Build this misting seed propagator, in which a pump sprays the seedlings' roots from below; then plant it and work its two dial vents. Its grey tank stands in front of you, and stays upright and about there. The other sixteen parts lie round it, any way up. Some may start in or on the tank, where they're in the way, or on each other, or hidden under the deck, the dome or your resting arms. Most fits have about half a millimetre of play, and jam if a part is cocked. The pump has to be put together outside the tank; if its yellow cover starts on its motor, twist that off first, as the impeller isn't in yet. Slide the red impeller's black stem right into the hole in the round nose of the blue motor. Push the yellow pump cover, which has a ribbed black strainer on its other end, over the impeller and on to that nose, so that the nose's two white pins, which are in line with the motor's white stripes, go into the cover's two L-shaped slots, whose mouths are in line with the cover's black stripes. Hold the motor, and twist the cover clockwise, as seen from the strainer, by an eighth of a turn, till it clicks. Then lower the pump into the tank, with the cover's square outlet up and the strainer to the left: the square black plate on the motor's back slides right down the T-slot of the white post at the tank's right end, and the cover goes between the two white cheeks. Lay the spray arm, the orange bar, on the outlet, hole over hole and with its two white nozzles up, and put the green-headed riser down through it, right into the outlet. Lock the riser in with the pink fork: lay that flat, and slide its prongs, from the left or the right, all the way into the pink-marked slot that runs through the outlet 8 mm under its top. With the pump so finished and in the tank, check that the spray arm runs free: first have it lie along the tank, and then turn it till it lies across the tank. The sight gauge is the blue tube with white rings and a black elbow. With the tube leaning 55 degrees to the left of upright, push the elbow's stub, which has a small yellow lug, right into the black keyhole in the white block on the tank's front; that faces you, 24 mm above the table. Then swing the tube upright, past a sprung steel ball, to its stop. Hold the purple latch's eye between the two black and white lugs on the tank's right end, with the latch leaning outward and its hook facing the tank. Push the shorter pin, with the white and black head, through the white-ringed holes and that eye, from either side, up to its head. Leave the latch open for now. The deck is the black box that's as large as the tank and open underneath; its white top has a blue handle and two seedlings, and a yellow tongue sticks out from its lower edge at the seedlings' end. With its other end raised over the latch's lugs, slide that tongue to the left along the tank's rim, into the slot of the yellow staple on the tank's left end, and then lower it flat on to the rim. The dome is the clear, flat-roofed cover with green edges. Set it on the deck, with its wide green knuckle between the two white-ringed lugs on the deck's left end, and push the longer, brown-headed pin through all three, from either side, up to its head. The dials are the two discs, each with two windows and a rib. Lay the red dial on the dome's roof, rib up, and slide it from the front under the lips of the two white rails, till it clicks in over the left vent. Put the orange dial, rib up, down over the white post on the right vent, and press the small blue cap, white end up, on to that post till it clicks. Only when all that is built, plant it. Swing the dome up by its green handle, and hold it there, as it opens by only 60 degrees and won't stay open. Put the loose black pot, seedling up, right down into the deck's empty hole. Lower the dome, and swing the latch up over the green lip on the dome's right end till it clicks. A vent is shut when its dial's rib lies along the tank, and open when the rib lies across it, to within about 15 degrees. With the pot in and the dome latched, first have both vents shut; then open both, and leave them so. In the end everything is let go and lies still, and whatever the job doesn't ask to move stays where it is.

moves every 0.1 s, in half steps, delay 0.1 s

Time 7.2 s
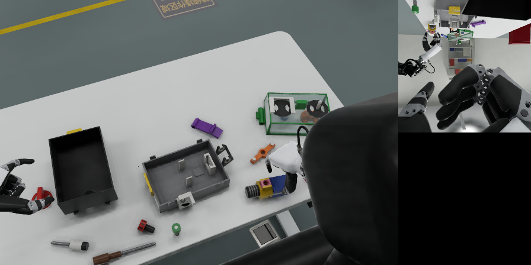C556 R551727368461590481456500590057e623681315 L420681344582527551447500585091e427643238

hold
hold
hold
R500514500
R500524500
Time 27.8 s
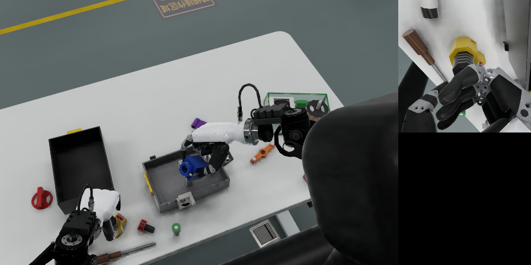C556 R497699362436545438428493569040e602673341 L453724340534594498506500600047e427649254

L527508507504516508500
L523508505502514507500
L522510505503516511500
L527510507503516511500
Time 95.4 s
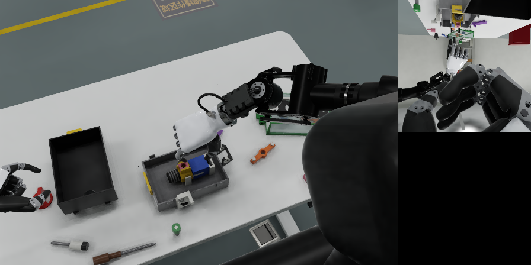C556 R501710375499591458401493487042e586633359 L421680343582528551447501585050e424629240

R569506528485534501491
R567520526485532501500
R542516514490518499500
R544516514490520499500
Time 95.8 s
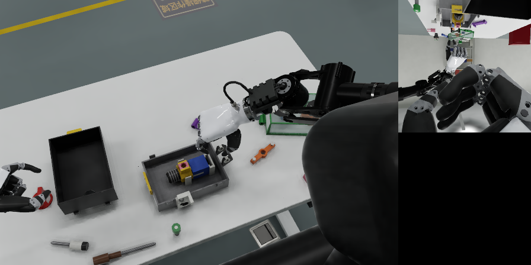C556 R513712380490587451401493508032e596634359 L421680343582528551447501585050e424629240

R553520517487526502500
R545520517491520501500
R541518515491520501500
R549522518487526502500
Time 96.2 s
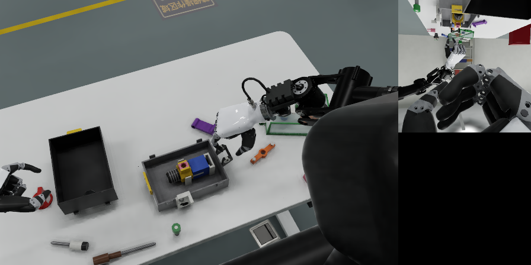C556 R521715383481582447403493524032e603636358 L421680343582528551447501585050e424629240

R543520516490520499500
R538528512492518499500
R541536515491520501500
R547542517489520501500
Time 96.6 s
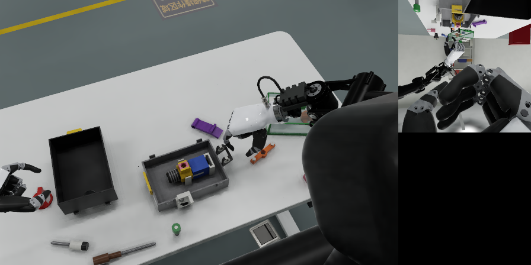C556 R530721386472578444408495539032e608638356 L421680343582528551447501585050e424629240

R535536515491516501500
R526532510494514500500
R521528507496510501500
R515522507497508501500
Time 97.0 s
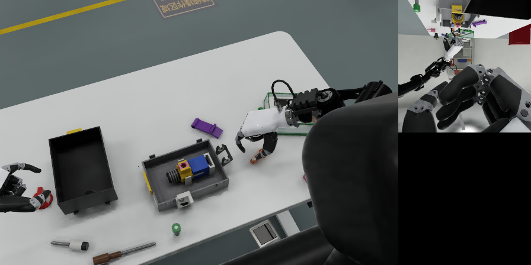C556 R535726388467576443412497547032e610642355 L421680343582528551447501585050e424629240

R511518506498506499500
R508514502498504499500
R507512504497504501500
R507512504497504501500
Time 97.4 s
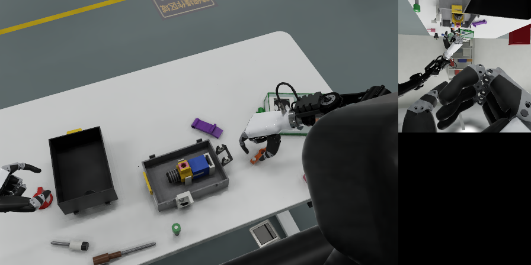C556 R538730389464574443414497551032e610644355 L421680343582528551447501585050e424629240

R508512502497504501500
R506510502497504501500
R504506501
hold
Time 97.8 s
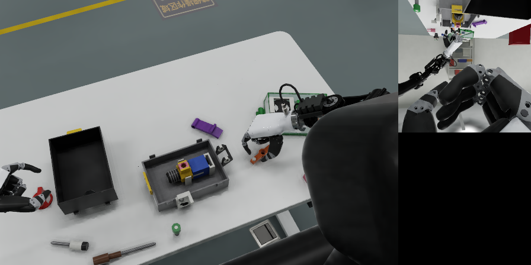C556 R539732389463573443415498553032e610645354 L421680343582528551447501585050e424629240

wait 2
R501510504
R504518508
R506520508
R506518506
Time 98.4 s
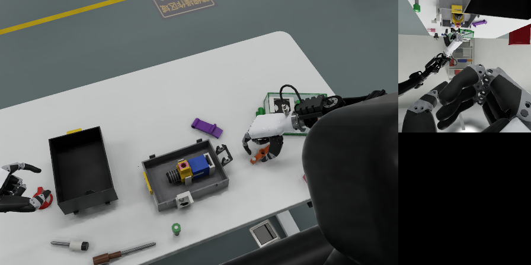C556 R540734391462573443415498553032e609647354 L421680343582528551447501585050e424629240

R503512503
R503512503
R503512505
R504514506
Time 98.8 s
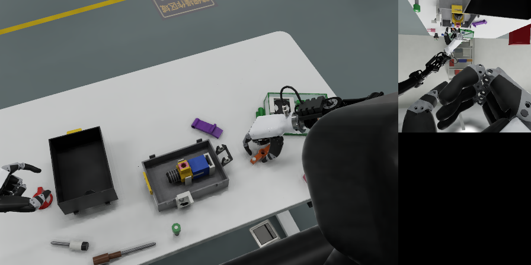C556 R541737392462573443415498553032e607649354 L421680343582528551447501585050e424629240

R502510501501502498470
R501506496501502498470
R500502494500500500491
R503502499500500500491
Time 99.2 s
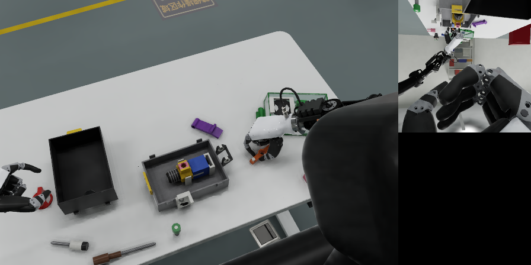C556 R541738392462574444416498554013e607650354 L421680343582528551447501585050e424629240

R503502499500500500491
hold
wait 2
R494458498
R487412496
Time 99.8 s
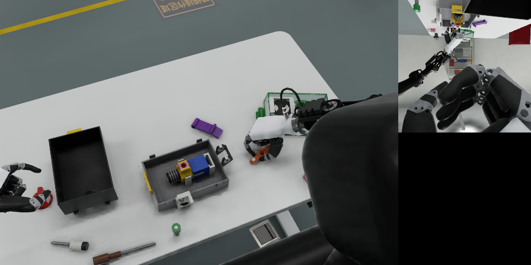C556 R541736391463573443416499554013e608647354 L421680343582528551447501585050e424629240

R454396493502506501491
R430410484502512501491
R422436475502510501491
R429454479502510501491
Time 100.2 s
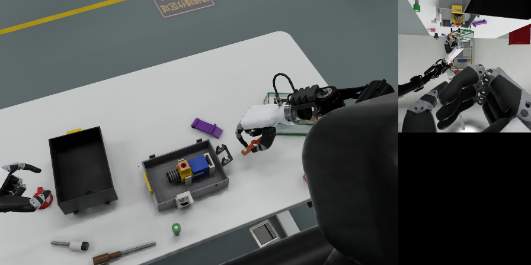C556 R530719389459574447420499560013e611639355 L421680343582528551447501585050e424629240

R430464477500508500491
R455476483
R452484485501504503491e482512503
R440488483500510500491e471518505
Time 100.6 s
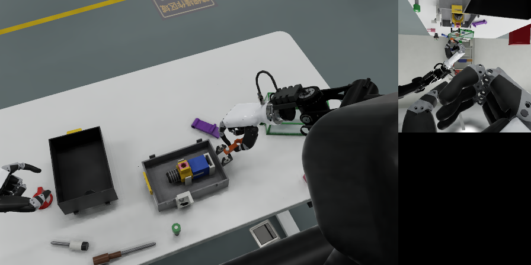C556 R520715386456575451424499565013e606638357 L421680343582528551447501585050e424629240

R421484470499510502491
R450488480
R449490482500504500491
R438492482500510500491
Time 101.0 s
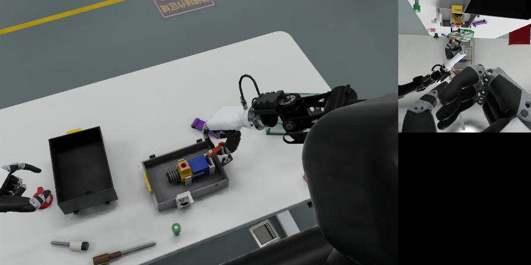C556 R509713382453575453429499570013e599641358 L421680343582528551447501585050e424629240

R422488475502510501491
R451490484502506501491
R454500485499506502491
R455512490500508500491
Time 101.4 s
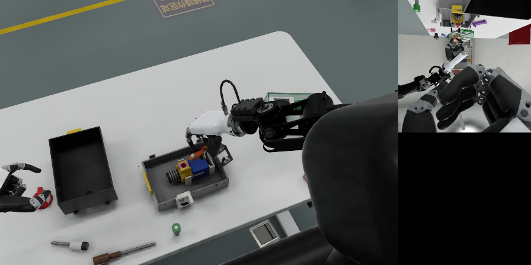C556 R499712379451575456432499574013e592643358 L421680343582528551447501585050e424629240

R449514482500506500491
R458512486499506502491
R466508489
R478504495500504500491
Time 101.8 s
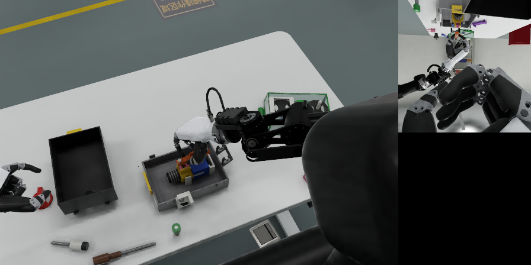C556 R491715376449575458436499577013e583646357 L421680343582528551447501585050e424629240

R482504496
R482504496
R484506497502502501491
R486506498
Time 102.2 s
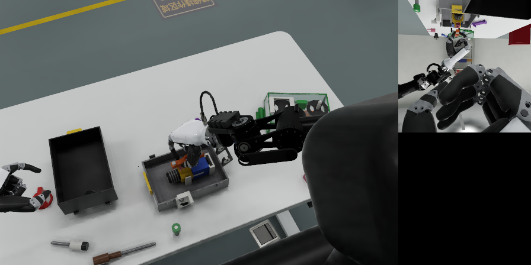C556 R488716375448575460437499578013e580647356 L421680343582528551447501585050e424629240

R487506496500502500491
R486506498e480492498
R488504498e484490499
R492498499
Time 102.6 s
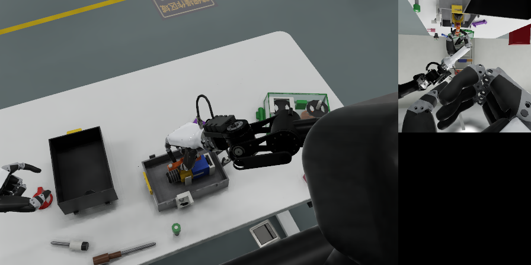C556 R486718375448575460438500579013e578647356 L421680343582528551447501585050e424629240

R496498499
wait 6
R498498499499502502491
R500500500497504503491
hold
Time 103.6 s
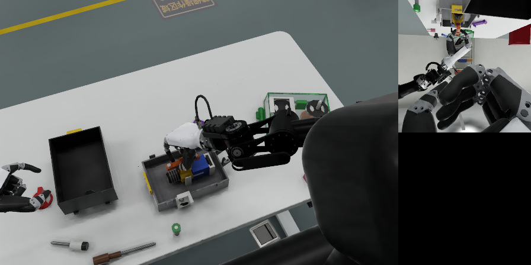C556 R485718374447575460439499579013e577647356 L421680343582528551447501585050e424629240

hold
hold
hold
R500504500
R500508500
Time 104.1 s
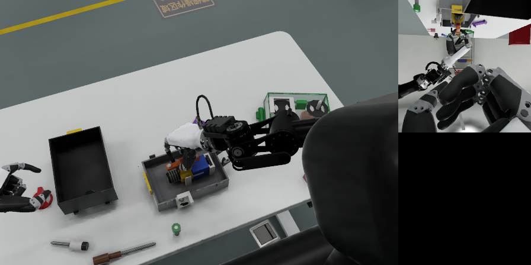C556 R485718375446574460440499580013e577648356 L421680343582528551447501585050e424629240

R500510500
R502512501
R500512500
R501512503
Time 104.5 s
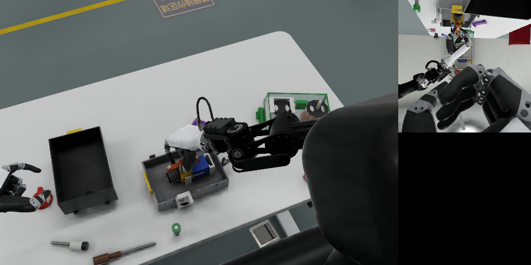C556 R485720374446574460440499580013e577648355 L421680343582528551447501585050e424629240

R499506502
R502504501
R500500500
hold
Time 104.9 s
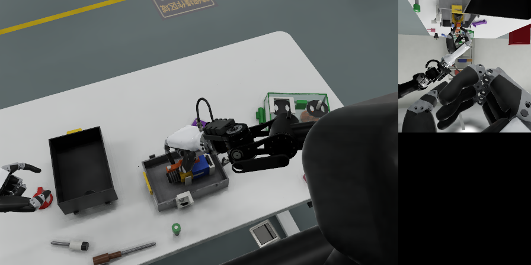C556 R485720375446574460440499580013e577649355 L421680343582528551447501585050e424629240

hold
hold
R502500501500500500529
R501498503500500500529
R501498503500500500519
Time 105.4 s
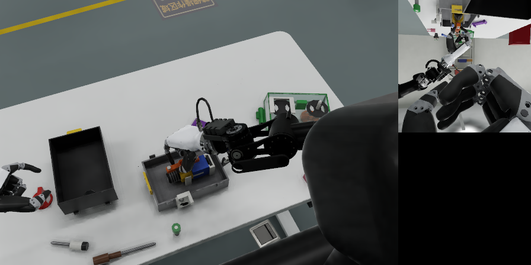C556 R485720375446574460440499580023e577649355 L421680343582528551447501585050e424629240

R501498503500500500505
R501460503
R501420503
R497436503
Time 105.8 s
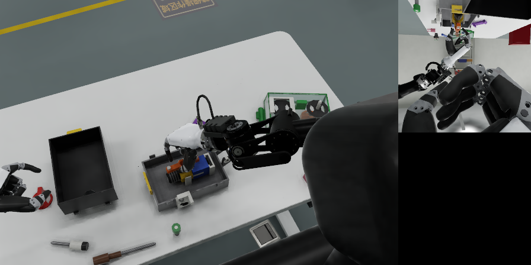C556 R485713375446574459440500580032e578646356 L421680343582528551447501585050e424629240

R499478502
hold
hold
hold
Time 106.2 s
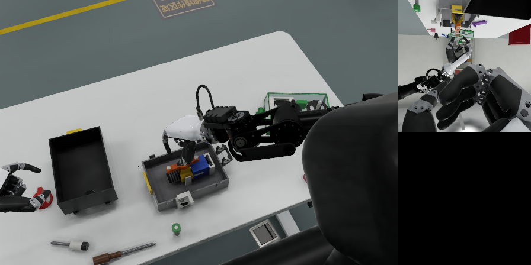C556 R485710375446574460440499580032e581643357 L421680343582528551447501585050e424629240

hold
R526492510497504503500 L524516497498504508500
R554482522495506509500 L547532496495508515500
R568476530496508511500 L561542492492510518500
R543486518498506508500 L537524495496506511500
R539486517496506507500 L539522496497506510485
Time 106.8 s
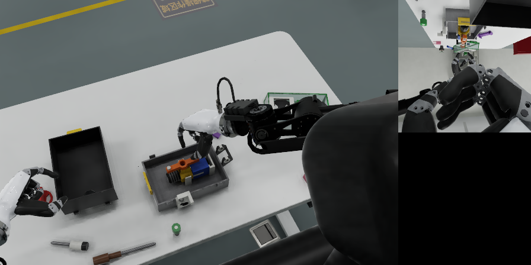C556 R496707379440570461443498582032e592641358 L430686342581538545452498588050e424629239

R551480518495506509500e557478499 L550532495495508515485
R567476532497510510500e570472497 L565540494493512517492
R542486520498506506500 L540524498495508509500
R541486517498504508500 L540522500497506510500
